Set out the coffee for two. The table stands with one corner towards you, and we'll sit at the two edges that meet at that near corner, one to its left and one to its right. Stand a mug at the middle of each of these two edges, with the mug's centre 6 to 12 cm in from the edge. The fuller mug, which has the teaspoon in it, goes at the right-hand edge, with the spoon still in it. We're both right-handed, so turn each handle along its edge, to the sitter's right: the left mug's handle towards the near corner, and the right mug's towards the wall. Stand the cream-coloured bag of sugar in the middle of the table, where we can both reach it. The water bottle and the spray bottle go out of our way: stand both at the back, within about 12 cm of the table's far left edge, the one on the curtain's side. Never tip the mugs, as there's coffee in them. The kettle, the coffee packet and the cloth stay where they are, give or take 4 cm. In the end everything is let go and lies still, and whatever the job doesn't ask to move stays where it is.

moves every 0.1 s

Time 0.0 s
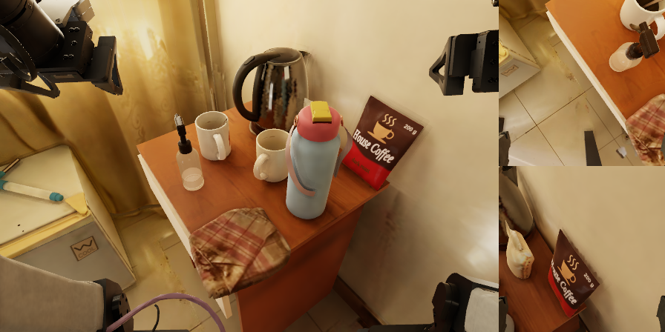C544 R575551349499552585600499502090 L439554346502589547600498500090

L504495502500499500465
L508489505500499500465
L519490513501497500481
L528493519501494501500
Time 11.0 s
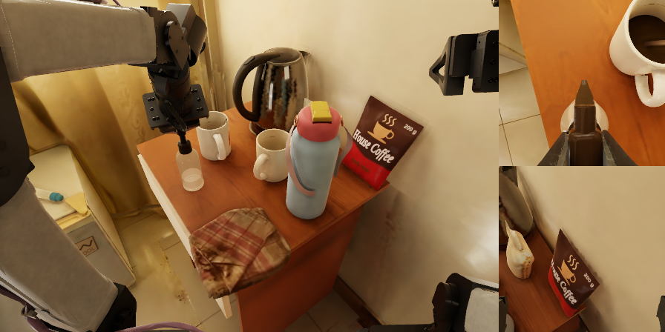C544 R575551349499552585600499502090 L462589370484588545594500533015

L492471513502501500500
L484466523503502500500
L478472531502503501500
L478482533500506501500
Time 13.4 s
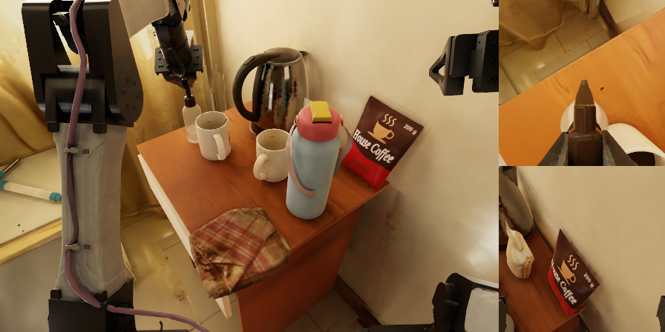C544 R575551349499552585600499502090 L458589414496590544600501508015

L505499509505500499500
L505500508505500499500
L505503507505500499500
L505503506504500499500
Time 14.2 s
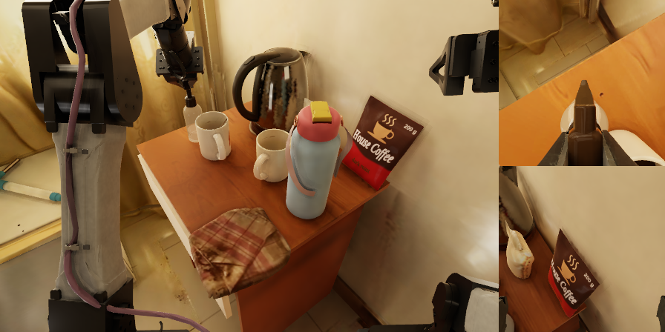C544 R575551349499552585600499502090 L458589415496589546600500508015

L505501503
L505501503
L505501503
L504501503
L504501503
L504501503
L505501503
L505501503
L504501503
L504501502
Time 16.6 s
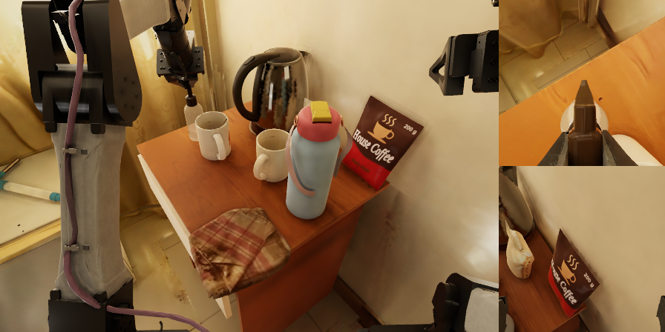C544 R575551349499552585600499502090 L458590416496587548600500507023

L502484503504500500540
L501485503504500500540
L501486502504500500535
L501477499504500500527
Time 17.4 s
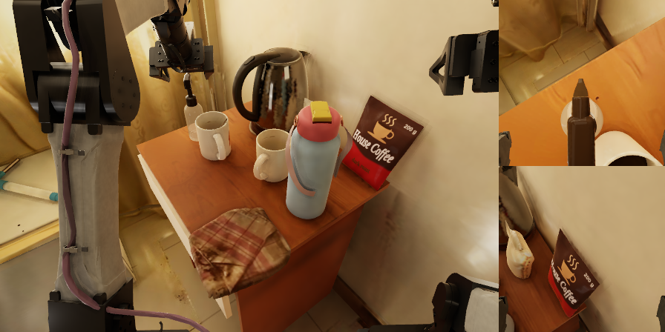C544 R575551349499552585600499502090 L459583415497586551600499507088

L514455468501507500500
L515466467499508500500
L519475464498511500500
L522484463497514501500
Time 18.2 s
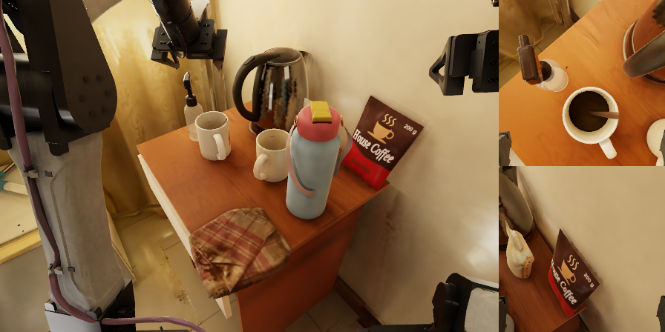C544 R575551349499552585600499502090 L471569397507586550599499486088

L526486461498517501500
L521487469499514500500
L521486469499514500500
L522487467499515501500
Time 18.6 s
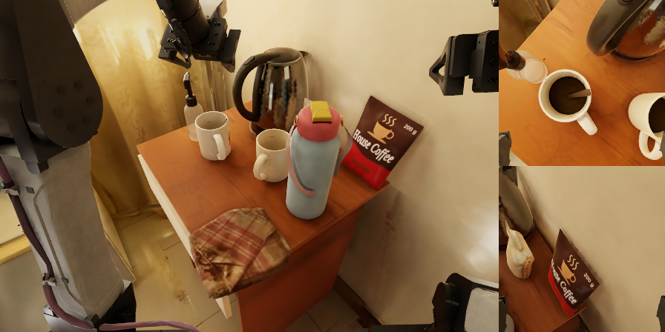C544 R575551349499552585600499502090 L478566388515586549596499473088

L526488462498517501500
L521490468499514501500
L520488468499514500500
L521490466499514500500
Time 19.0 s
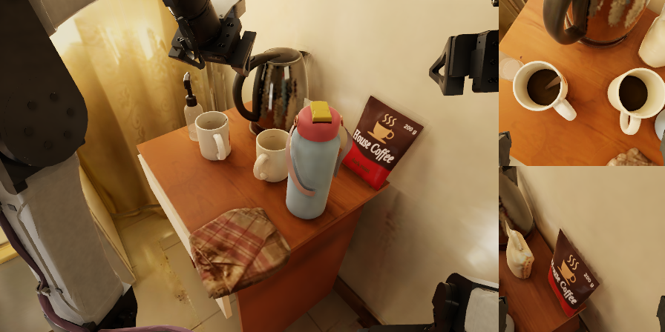C544 R575551349499552585600499502090 L486563379521586546591500459088

L525489462498516501500
L521491468499513501500
L520490468499513500500
L520491466498513501500
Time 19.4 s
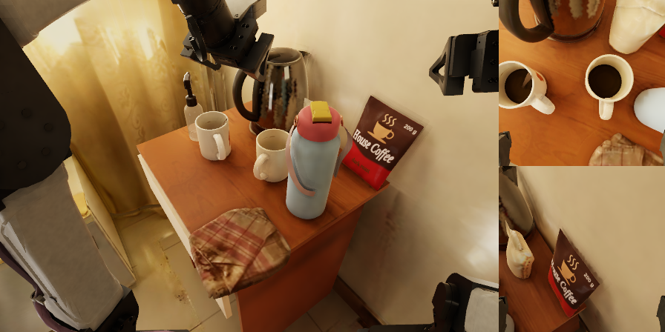C544 R575551349499552585600499502090 L494560371527586543585500447088

L525491461498515501500
L520492468498512500500
L519492467499512500500
L519492466499512501500
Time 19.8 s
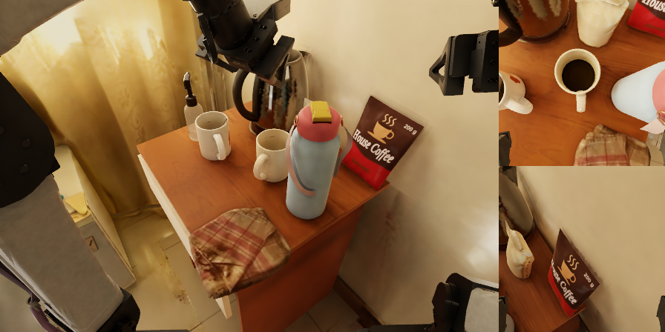C544 R575551349499552585600499502090 L501558362533586539577499437088

L520493466498512501500
L521493465498513501500
L516495470498511501500
L513495473499509501500
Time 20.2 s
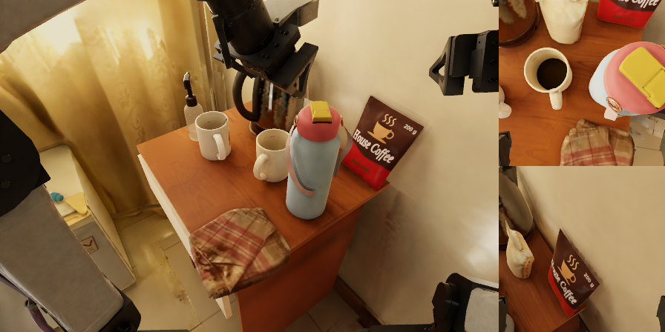C544 R575551349499552585600499502090 L509557353537586534569499428088

L508495479499507501500
L506496482499505501500
L505497485499504501500
L505498485499504501500
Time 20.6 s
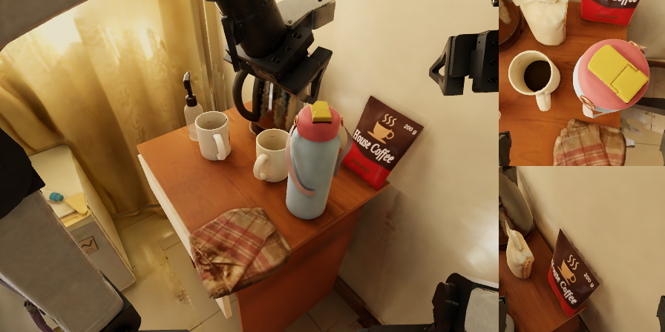C544 R575551349499552585600499502090 L513556348539586532565499424088

L504497486499504501500
L502497487499503501500
L499498490
L500499491
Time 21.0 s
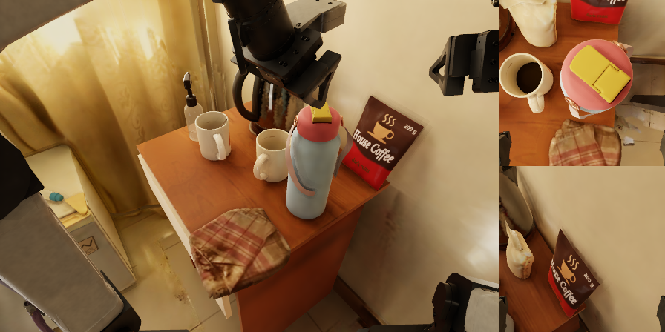C544 R575551349499552585600499502090 L515556346540587531562499422088

L500501492499501501500
L502502492
L501500494
L499498497
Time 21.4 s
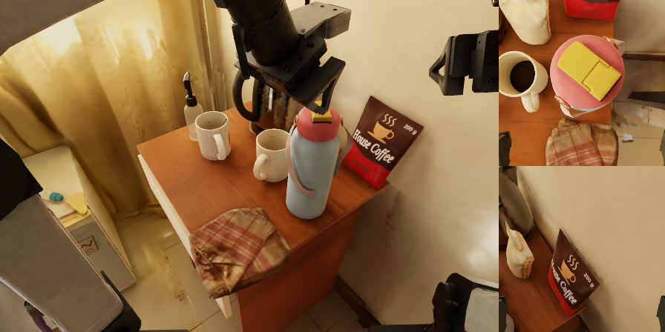C544 R575551349499552585600499502090 L516558344539587529561499421088

L498497498
L497497499
L497497499
L497497499
L497497499
L497497499
L498497499
L498497499
L498498499
L498498499
L498498499
L498498498
L499499499
L498499499
L499499499
L499499499
L499499499
L499499499
L499499499
L499499499
L499499499
hold
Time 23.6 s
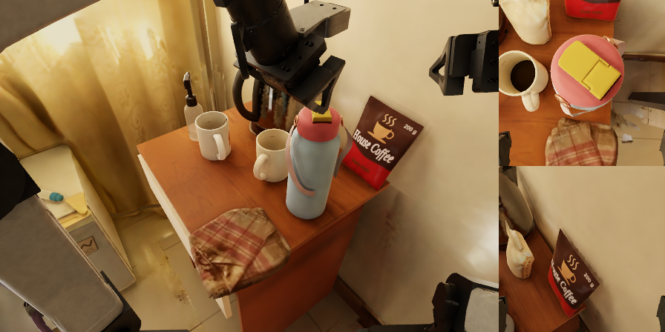C544 R575551349499552585600499502090 L516557344539587529561499421088

hold
hold
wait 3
L505504503
L510510506
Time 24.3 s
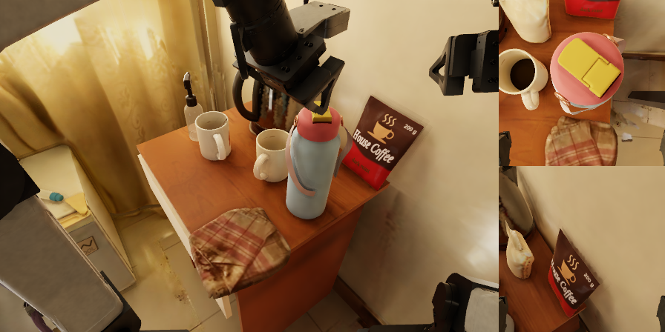C544 R575551349499552585600499502090 L515557344539587529561499421088

L517522512
L522532516
L520534516
L520534516
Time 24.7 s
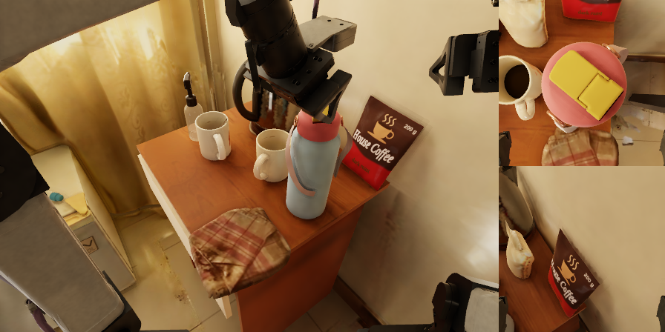C544 R575551349499552585600499502090 L519563346539587529561499421088

L518530515
L516526514
L515525513
L513524512
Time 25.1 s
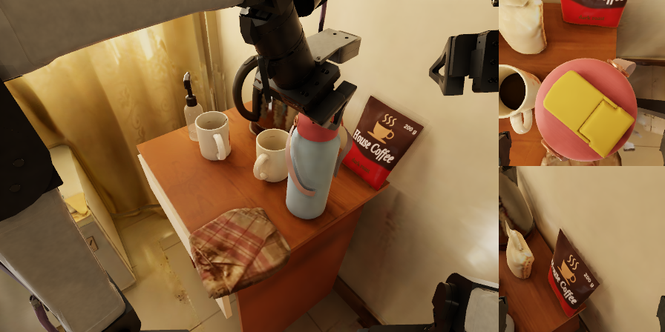C544 R575551349499552585600499502090 L523568349540587530561499421088

L512523509
L510523508
L509520507
L508520507
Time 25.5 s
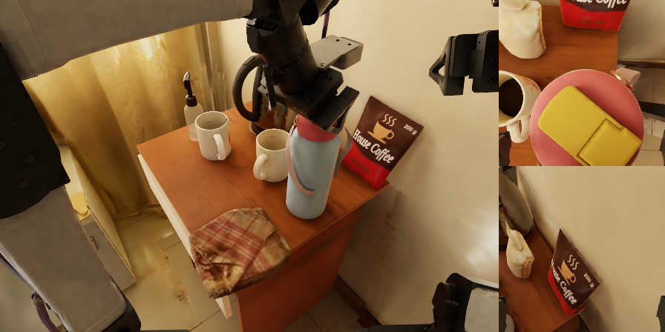C544 R575551349499552585600499502090 L524570350540586530561499421088

L508520507
L508522506
L507521505
L506519504
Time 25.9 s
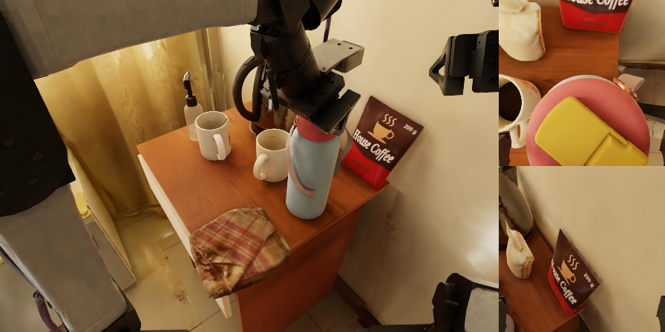C544 R575551349499552585600499502090 L525572351540586531561499421088

L505516504
L505516503
L503514502
L503511501
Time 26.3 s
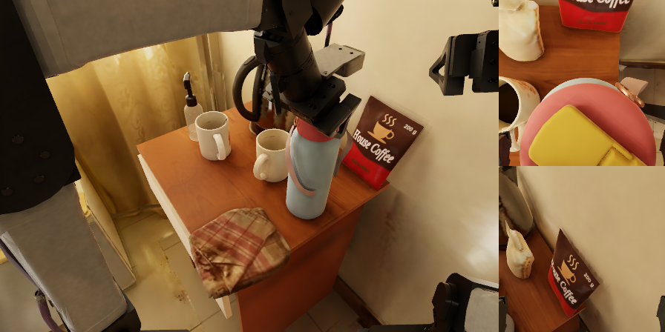C544 R575551349499552585600499502090 L526574351540587530561499421088

L502509502
L502509502
L502509501
L502509501
L502509501
L502509501
L502509501
L501508501
L501506501
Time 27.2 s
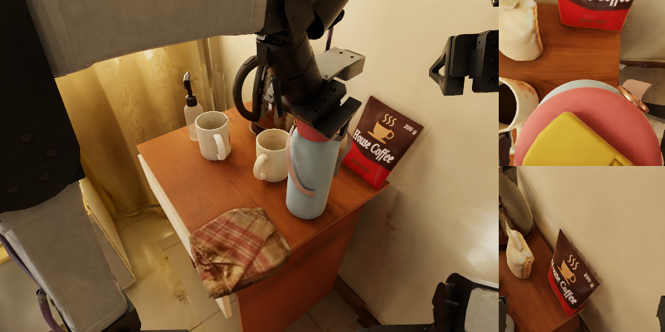C544 R575551349499552585600499502090 L526576352539587529561499421088

L500503500
L500501500
hold
hold
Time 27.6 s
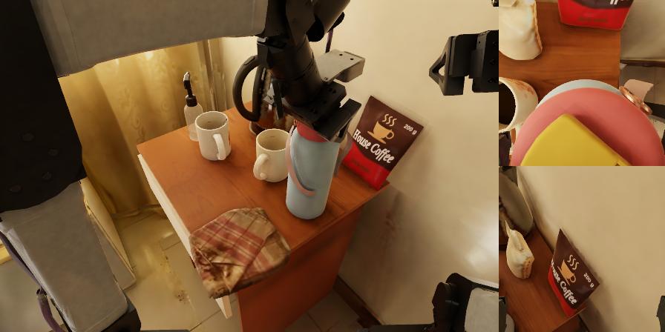C544 R575551349499552585600499502090 L527576352539587529561499421089

hold
L500499500500501500460
L500499500500501500460
L500499500500501500460
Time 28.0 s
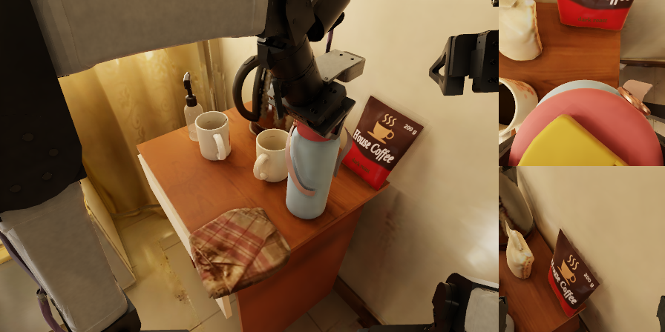C544 R575551349499552585600499502090 L527576352539587529561499421068

L500499500500500500460
L499499500500500500460
L500499500500500500460
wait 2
L501484501502501498490
L503469502503501497490
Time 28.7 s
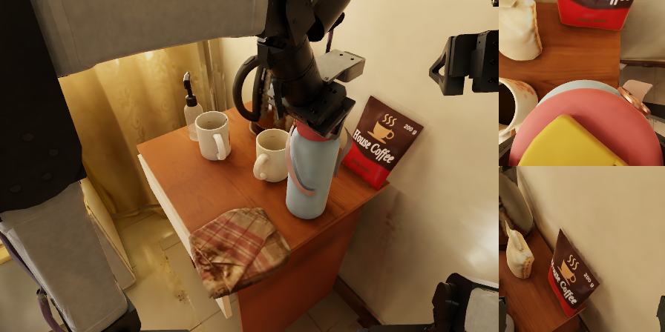C544 R575551349499552585600499502090 L526576352539587529561499421068

L497451498505500495490
L491434494507498493490
L481433489509496491490
L472435486510494490490
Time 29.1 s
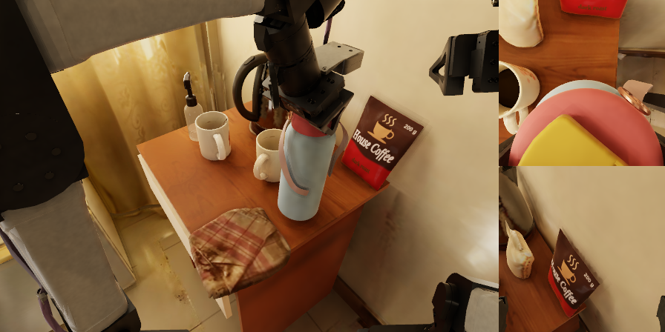C544 R575551349499552585600499502090 L523571349535589527562499422068

L464439482510492490490
L458451484509491491490
L454464488507490493490
L454472492506490495490
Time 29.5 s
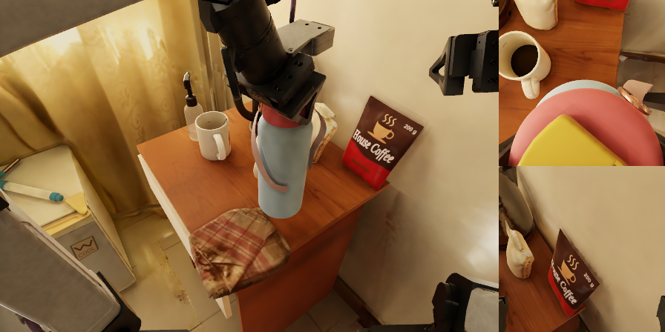C544 R575551349499552585600499502090 L510562342535588531568499427068

L469474497507492495490
L470473501508493494490
L468472504509492493490
L460473506509491492490
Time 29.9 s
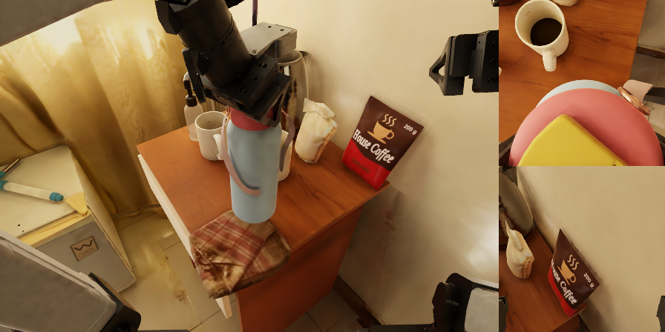C544 R575551349499552585600499502090 L498562342531589534576499435068

L470473504509494493490
L472474507510495494490
L472476511509496494490
L467478514509495494490
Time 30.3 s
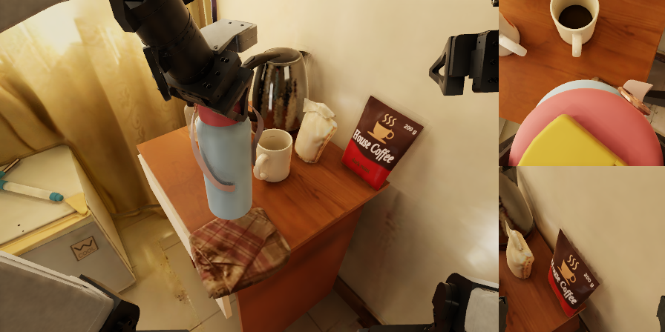C544 R575551349499552585600499502090 L486562344527589536582498443068

L474478512510496495490
L475477514511497496490
L476477518511497496490
L471477523511496495490
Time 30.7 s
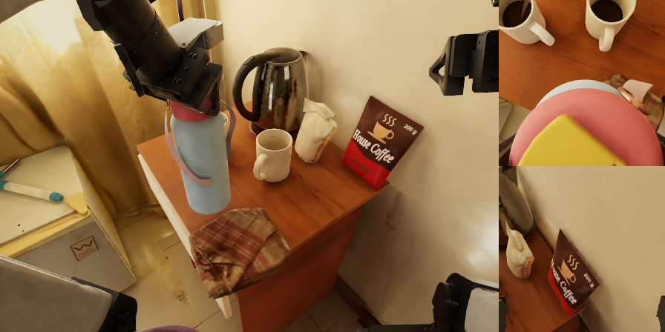C544 R575551349499552585600499502090 L475562348524589538587498451068

L478477521511497496490
L481478526511498497490
L482477532511498496490
L478475539512496496490
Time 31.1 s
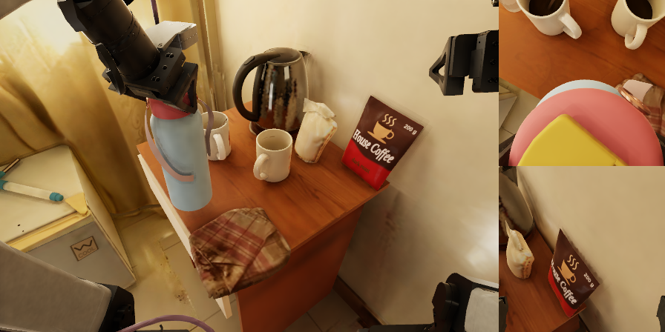C544 R575551349499552585600499502090 L466564353520590537590497458068

L482471535514497497490
L484469537515497498490
L484469541515497497490
L479470547515495498490
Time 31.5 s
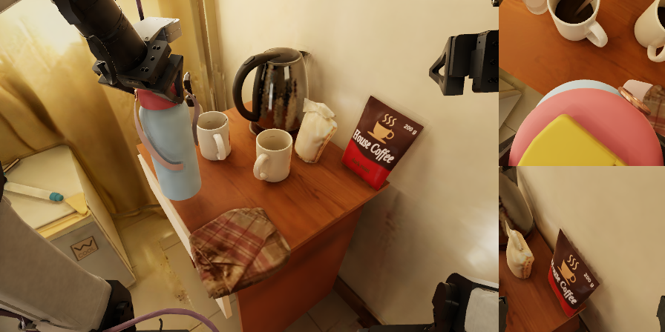C544 R575551349499552585600499502090 L459565361518591538593497464068

L482471540515496498490
L483470541515496499490
L483468543515496499490
L479468550515494499490
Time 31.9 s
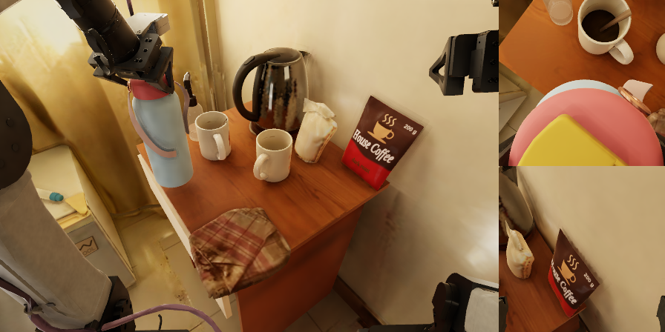C544 R575551349499552585600499502090 L453566371515590540595497470068

L483470540514495499490
L484471541514495499490
L484470543514494500490
L481470550514492500490
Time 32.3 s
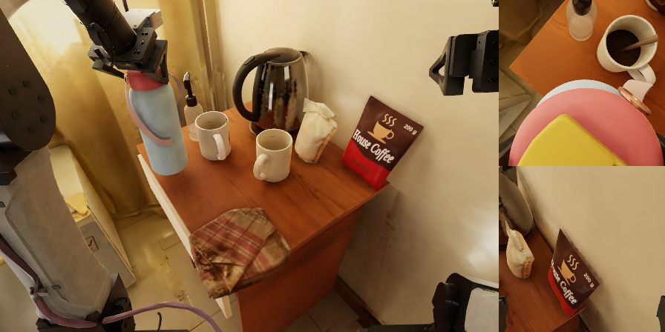C544 R575551349499552585600499502090 L448567382513590542597498475068

L484470540514493500490
L484472540513493500490
L484472542513492500490
L485471544513492500490
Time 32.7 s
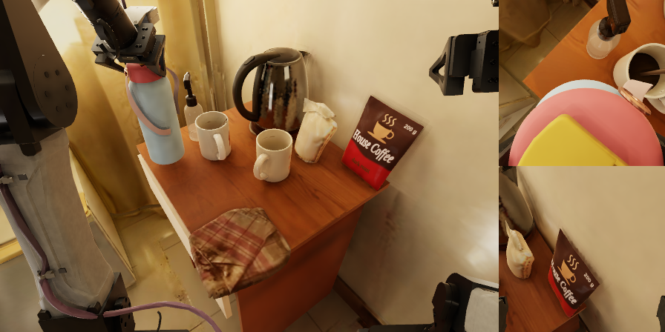C544 R575551349499552585600499502090 L444569392509590543598498482068

L485478543513492500490
L487484536513493500490
L490480527513495500490
L492482521513496500490
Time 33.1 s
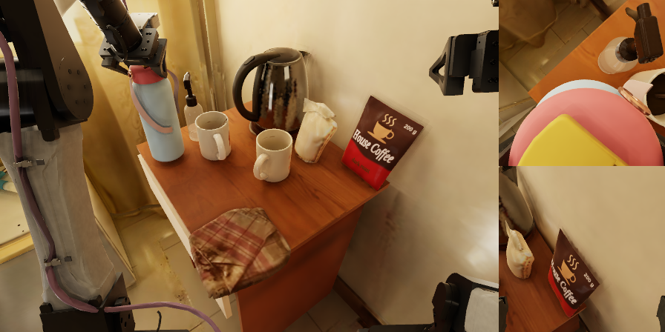C544 R575551349499552585600499502090 L442574399507591542599498487068

L493482517513498500490
L494486516512498500490
L494481513512498501490
L495485510509499501490
